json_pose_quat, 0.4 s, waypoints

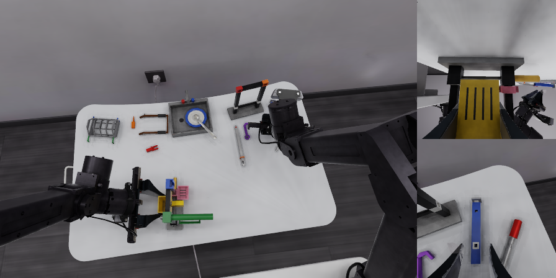R 447 -247 40, 65 -15 -74, -22 -98 1, 30. L 241 93 65, -9 -76 -64, 99 -11 0, 40. Camera 135 -7 743, 37 -5 -93, -13 -99 0
{"right": {"position": [0.447, -0.247, 0.040], "rotation": [0.042, 0.928, -0.101, 0.356], "gripper": 0.030}, "left": {"position": [0.241, 0.093, 0.065], "rotation": [0.281, 0.674, 0.606, -0.316], "gripper": 0.040}}

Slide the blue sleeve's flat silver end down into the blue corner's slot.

{"right": {"position": [0.476, -0.251, 0.013], "rotation": [0.039, 0.927, -0.096, 0.361], "gripper": 0.031}, "left": {"rotation": [0.281, 0.674, 0.605, -0.316], "gripper": 0.000}}
